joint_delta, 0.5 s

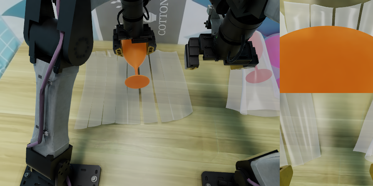R joints 21 78 71 -70 5 19, 255 -147 171, 24 0 -97, 3 -100 1, 94. L joints -23 127 111 -77 1 -31, 384 64 83, -5 1 -100, 14 -99 -2, 77. Camera -84 3 551, 55 6 -83, 6 -100 -3

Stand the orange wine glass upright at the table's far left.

R500500500500500500501 L551236259699381561496
